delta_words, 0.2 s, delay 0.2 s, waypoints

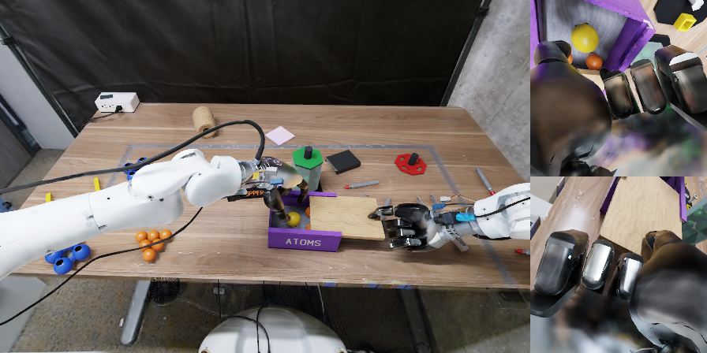R 250 565 390, -95 12 28, -12 -99 3, 7, tips -16 -151 236, -17 -169 237, -3 -138 146, 20 -138 142, 36 -148 131. L 60 543 402, 20 98 -6, 52 -5 85, 48, tips -33 139 231, -33 195 232, -6 148 137, 11 154 131, 27 162 117. Camera 631, -1 73 68, 100 1 0

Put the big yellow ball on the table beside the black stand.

R right 10 down 1 tipaway 0 close 7t500500500i500500500 L right 0 tipaway 0 open 3t500500500i500500500
